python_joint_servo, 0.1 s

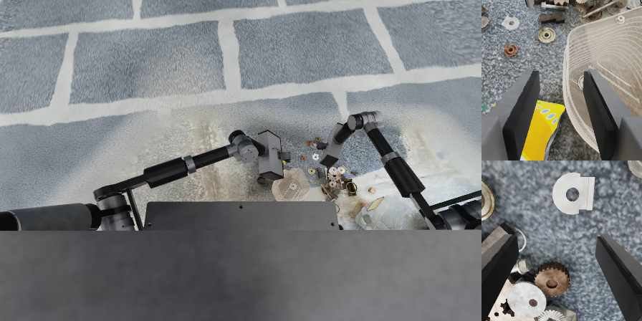R joints 122 -72 -118 -53 29 77 -55, 526 -363 51, -1 0 -100, 91 -41 -1, 44. L joints -106 -105 157 -61 -31 46 34, 449 -179 167, 1 -65 -76, -100 -1 0, 24. Torso joints 73. Base. Camera 146 0 984, 36 0 -93, 0 -100 0
right.servo_j([2.124, -1.264, -2.065, -0.919, 0.512, 1.353, -0.968])
right.gripper.move(0.044)
left.servo_j([-1.857, -1.828, 2.737, -1.072, -0.536, 0.795, 0.585])
left.gripper.move(0.024)
torso.move(0.073)
base.move(0.000, 0.000, 0.000)

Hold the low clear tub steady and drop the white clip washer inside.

right.servo_j([2.127, -1.269, -2.065, -0.911, 0.510, 1.350, -0.969])
right.gripper.move(0.043)
left.servo_j([-1.832, -1.851, 2.693, -1.066, -0.515, 0.810, 0.613])
base.move(0.000, 0.000, 0.001)
